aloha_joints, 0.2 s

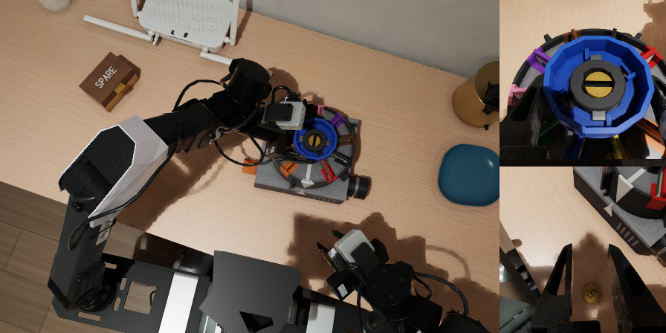R joints 64 67 -34 1 -14 3, 169 -104 161, 49 62 -61, 78 -63 -1, 27. L joints -34 119 -80 -6 -44 35, 351 -44 133, 3 -91 -41, -100 -3 -1, 79. Camera 99 21 929, 22 5 -98, 21 -98 0
[-0.598, 2.079, -1.398, -0.097, -0.763, 0.609, 0.84, 1.125, 1.170, -0.593, 0.021, -0.241, 0.048, 0.29]

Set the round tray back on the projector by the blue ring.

[-0.600, 2.074, -1.381, -0.119, -0.753, 0.602, 1.00, 1.127, 1.165, -0.621, 0.106, -0.242, 0.045, 0.60]
